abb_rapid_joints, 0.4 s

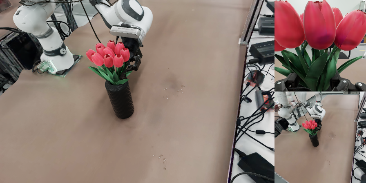R joints 13 18 -3 -125 -77 95 145, 524 -187 231, 2 -98 -19, -100 -2 0, 53. Camera 871 -596 720, -35 57 -75, 90 41 -11
MoveAbsJ [12.9,18.5,-3.3,-125.3,-76.6,94.5,145.2], vmax, fine, tool0;
g_MoveTo 53.2;

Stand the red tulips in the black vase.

MoveAbsJ [13.0,19.6,-3.3,-124.0,-76.4,93.6,145.2], vmax, fine, tool0;
g_MoveTo 13.1;
